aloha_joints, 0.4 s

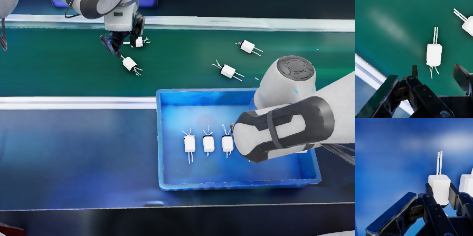R joints -3 -2 18 -164 3 162 11, 336 -248 40, -2 1 -100, -4 100 1, 27. L joints 15 39 -43 -100 32 126 95, 613 99 95, 0 2 -100, 70 -72 -1, 56. Camera 0 7 857, 45 -6 -89, -3 -100 5
[0.255, 0.688, -0.743, -1.741, 0.567, 2.192, 1.654, 0.63, -0.046, -0.038, 0.320, -2.869, 0.054, 2.827, 0.186, 0.31]

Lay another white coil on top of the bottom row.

[0.206, 0.774, -0.676, -1.728, 0.594, 2.279, 1.690, 0.63, -0.053, -0.045, 0.327, -2.876, 0.026, 2.840, 0.232, 0.00]
